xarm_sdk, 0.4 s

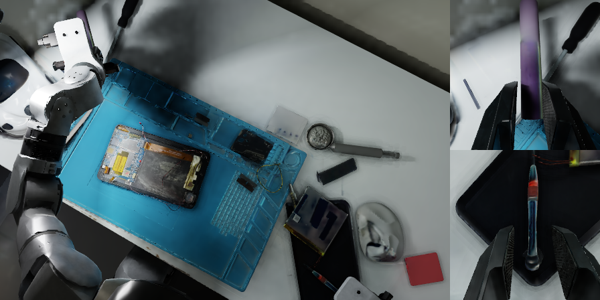R 166 -233 29, 8 48 -87, 98 -17 -1, 29. L 331 390 83, 52 49 -70, 68 -73 0, 18. Camera 153 0 861, 17 9 -98, 49 -87 0
right.set_servo_cartesian([165.5, -233.1, 28.9, -179.4, -29.3, 79.7])
right.set_gripper_position(298)
left.set_servo_cartesian([331.1, 389.6, 82.8, -179.7, -45.5, 42.8])
left.set_gripper_position(181)

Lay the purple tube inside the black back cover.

right.set_servo_cartesian([189.9, -216.2, 92.0, -179.4, -33.2, 88.3])
right.set_gripper_position(436)
left.set_servo_cartesian([331.2, 389.4, 82.8, -179.8, -45.5, 42.9])
left.set_gripper_position(0)
